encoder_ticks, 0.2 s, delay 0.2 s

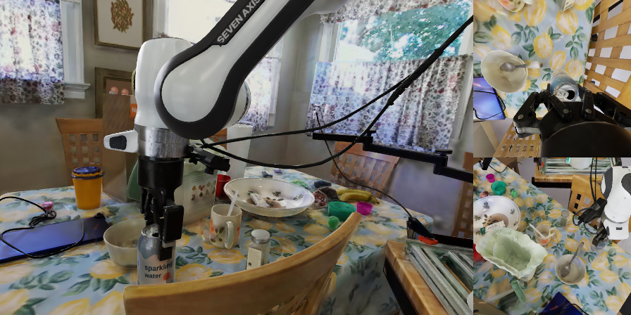R joints 12 29 -9 -115 8 144 -48, 610 37 132, 1 2 -100, -71 71 1, 67. Camera 414 460 408, 15 -96 -22, -98 -18 8
2186,2378,1944,744,2142,3686,1505,67

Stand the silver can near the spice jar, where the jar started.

2194,2361,1933,727,2126,3683,1514,27
